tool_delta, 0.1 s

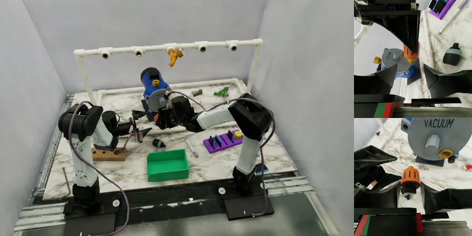R -66 754 760, -61 41 67, 78 18 60, 53. L -140 762 761, 94 3 33, 12 89 -44, 79. Camera 886, 0 70 72, 100 0 0

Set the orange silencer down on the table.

R508499498501501501459 L500500500500500500499
